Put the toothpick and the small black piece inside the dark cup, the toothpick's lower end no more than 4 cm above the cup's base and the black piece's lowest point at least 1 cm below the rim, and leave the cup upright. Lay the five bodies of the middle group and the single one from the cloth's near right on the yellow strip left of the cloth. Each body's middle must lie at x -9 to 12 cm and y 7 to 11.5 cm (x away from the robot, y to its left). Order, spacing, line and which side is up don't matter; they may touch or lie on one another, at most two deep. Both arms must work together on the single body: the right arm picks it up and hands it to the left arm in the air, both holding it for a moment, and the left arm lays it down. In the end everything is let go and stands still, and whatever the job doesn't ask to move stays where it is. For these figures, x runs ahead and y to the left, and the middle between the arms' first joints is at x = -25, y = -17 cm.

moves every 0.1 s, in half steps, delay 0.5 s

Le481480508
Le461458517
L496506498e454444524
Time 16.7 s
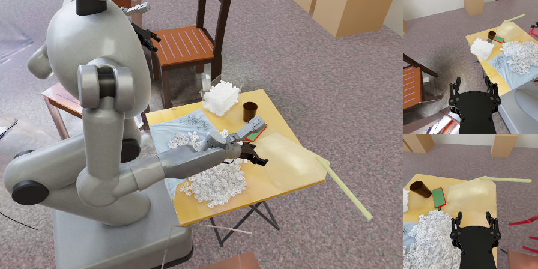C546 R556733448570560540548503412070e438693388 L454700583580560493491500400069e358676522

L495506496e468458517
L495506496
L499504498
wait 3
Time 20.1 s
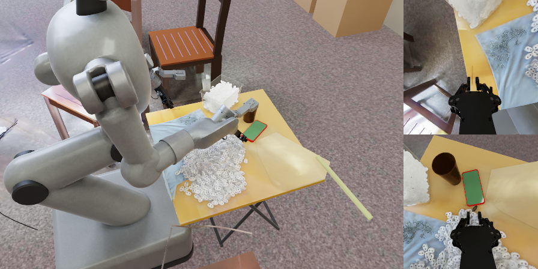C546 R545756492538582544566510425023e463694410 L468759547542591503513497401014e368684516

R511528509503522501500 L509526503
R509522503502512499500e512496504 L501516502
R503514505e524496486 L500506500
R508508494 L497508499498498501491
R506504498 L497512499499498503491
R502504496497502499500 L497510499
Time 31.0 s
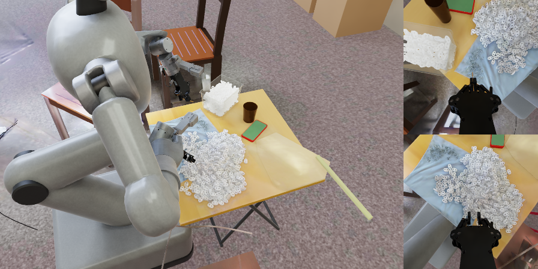C546 R488744451530586540582498443018e477658351 L490738531539590478449501414001e386682551

L606484471553532496500
L609488482553532496500e652440486
L608494499555532496500e641432477
L609494518559532494500
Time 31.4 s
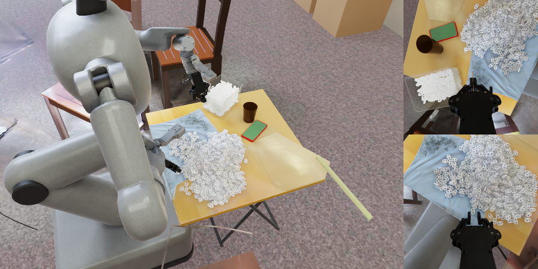C546 R478753449535585540575500434018e471664352 L507735525530592475420510441001e411678562

L603502524557532495500
L597508529557530498500
L589510531545522499500e572462439
L583508526532518498500e557470442
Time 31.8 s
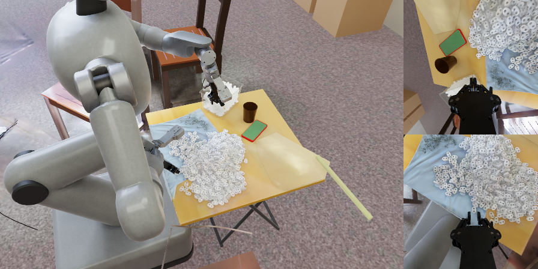C546 R477754449535585539575500434018e470665352 L527734521528596504409528468001e439671559

L570502528518510498500
L550504520
L525502512
L509500503
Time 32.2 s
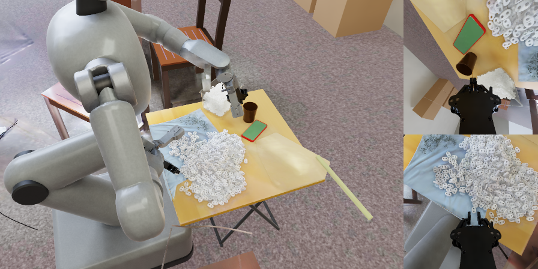C546 R477754449535585539575500434018e470665352 L546736526534588534407536501001e459663549

hold
hold
hold
hold
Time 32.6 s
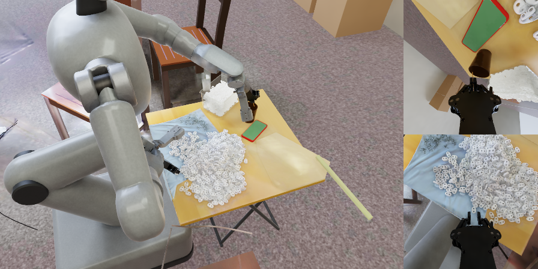C546 R477754449535585539575500434018e470665352 L558738530537583541407536511001e466660540

R507512507 L500508510
R513526513500498500500 L496518519
R516534513 L492534517
R515538512500498500500 L492544513
R509532506 L494540502
R507524503 L496534498
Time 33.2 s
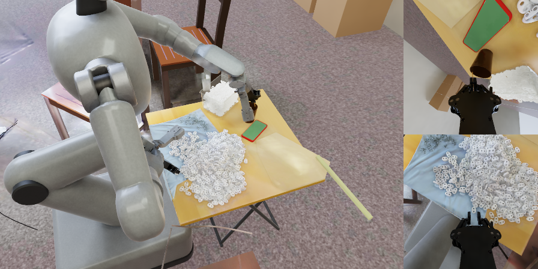C546 R477754449535585539575500434018e470665352 L559738530537583541407536511001e466659540

R503512501 L499518498
L497508499
R499504498497498499492 L499502498500498500508
R499504498497498499492 L497502499500498500508
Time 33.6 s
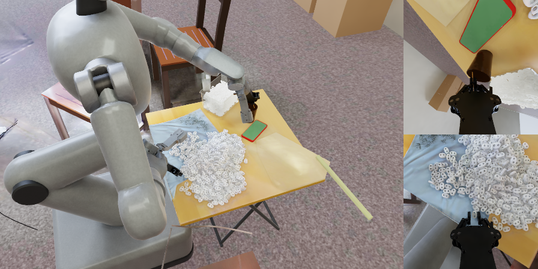C546 R479761451534585540576501435018e470669355 L559744533538583541408537511001e465662539

R501504497498500501494 L497502499500500500506
R502502496
R502502496
R501502497
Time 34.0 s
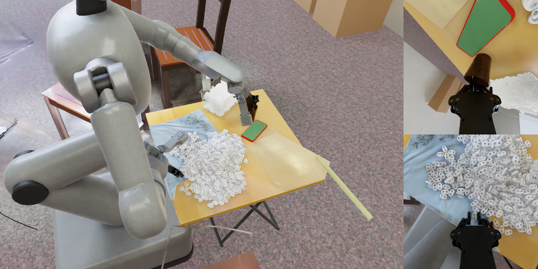C546 R480763452534585540576501435017e470670356 L559747533537583541407536511002e465663537

hold
hold
hold
hold
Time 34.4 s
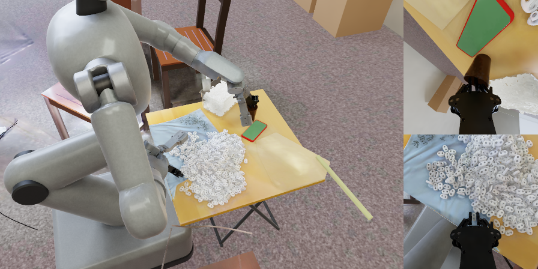C546 R480763452534585540576501435012e470670356 L558747533537583541407536511007e465663537

hold
R497478495 L495476496
R493456490503500501500 L490452492
R503422519530504519500 L477430494482502498500
R516406545552510535500 L460422498464502498500
R545400559558512536500 L441428516450500498527
R548406564558510536500 L430440514440500497527
R551408574560512534500 L421450522437500497518
